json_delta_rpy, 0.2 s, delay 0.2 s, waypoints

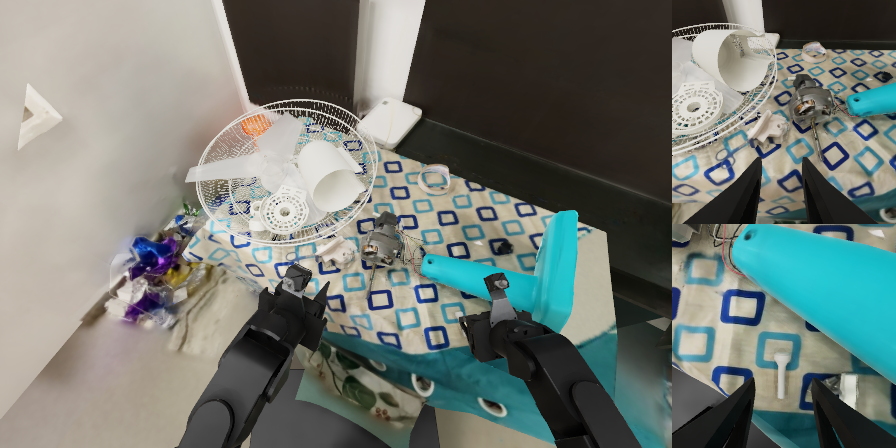R 345 -241 64, 49 11 -86, 19 -98 -1, 43. L 379 57 178, 79 -40 -47, -45 -89 0, 30. Base. Camera 218 24 655, 50 0 -87, 0 -100 0

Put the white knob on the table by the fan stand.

{"right": {"position": {"x": 1.6, "y": -1.8, "z": -2.2}, "rotation": {"roll": 0.3, "pitch": -0.5, "yaw": -0.1}, "grip": 0.44}, "left": {"position": {"x": 0.0, "y": 0.5, "z": -0.2}, "rotation": {"roll": 0.1, "pitch": -0.2, "yaw": 0.7}}, "base": {"forward": -0.4, "left": -0.2, "turn_left": 0.0}}
